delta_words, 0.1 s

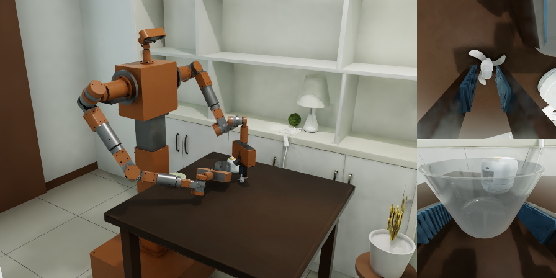R 70 864 1832, 35 34 87, 92 1 -38, 88. L 179 842 1784, 0 100 0, -44 0 90, 24. Camera 890, 0 34 94, 100 0 0

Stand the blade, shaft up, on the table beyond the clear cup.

R left 1 up 1 near 2 L up 4 open 16
